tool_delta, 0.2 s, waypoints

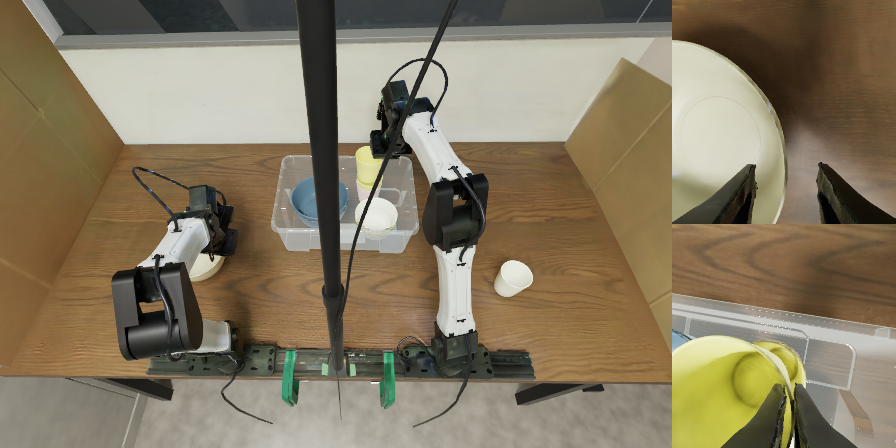R 113 686 700, -17 89 42, 98 13 13, 6. L -322 790 471, -13 93 35, 99 16 -5, 36. Camera 882, -2 83 56, 100 2 0

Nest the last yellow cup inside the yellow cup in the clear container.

R474511535499498502494 L495500514499498500501
